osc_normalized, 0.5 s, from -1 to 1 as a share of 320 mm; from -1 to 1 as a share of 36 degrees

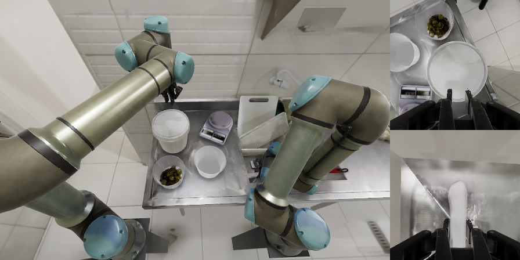R 327 -360 -152, 0 0 -100, 100 7 0, 30. L 505 146 316, 0 -1 -100, 44 90 -1, 25. Camera -50 52 828, 60 -2 -80, -3 -100 0

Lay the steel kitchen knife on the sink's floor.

[-0.001, -0.001, -0.028, 0.000, 0.000, 0.000, 1.00, 0.000, 0.000, 0.000, 0.000, 0.000, 0.000, 0.45]
